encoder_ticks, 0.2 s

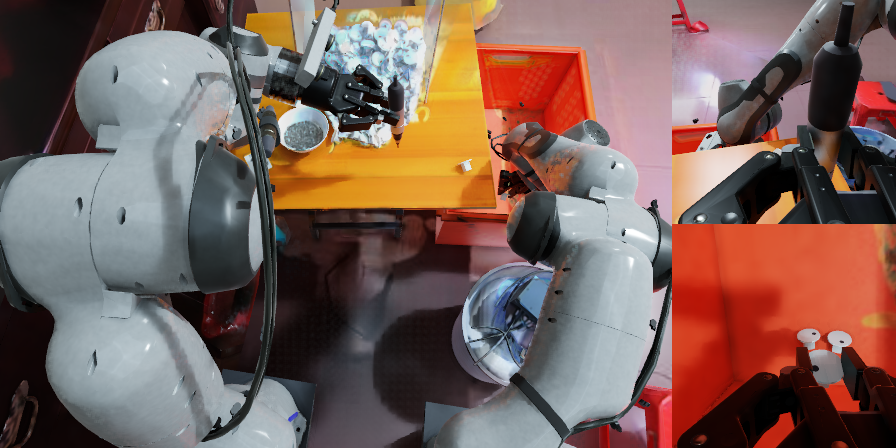R joints -12 77 -1 -69 28 141 146, 677 -328 184, 4 27 -96, -5 -96 -27, 30. L joints -12 16 19 -117 -74 89 -46, 542 14 686, -9 -96 -27, -100 9 0, 26. Camera 65 1 1310, 37 12 -92, 15 -99 -7
1908,2924,2031,1266,2369,3651,3712,30,1915,2232,2266,716,1201,3061,1520,26

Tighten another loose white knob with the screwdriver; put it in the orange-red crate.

1902,3109,2043,1478,2391,3575,3821,0,1914,2225,2266,712,1199,3062,1516,0
